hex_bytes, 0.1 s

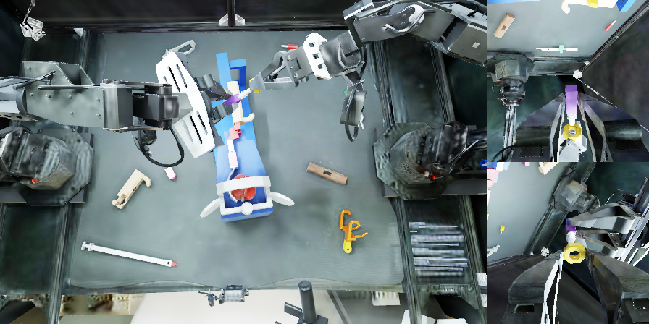R 29 448 246, -80 58 -16, -42 -73 -53, 23. L -19 483 230, 53 76 38, -41 -16 90, 11. Camera 812, 1 97 25, 100 -1 0

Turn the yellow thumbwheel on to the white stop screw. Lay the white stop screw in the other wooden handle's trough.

8067EE82A80280E800FFF800800800800800800FFF
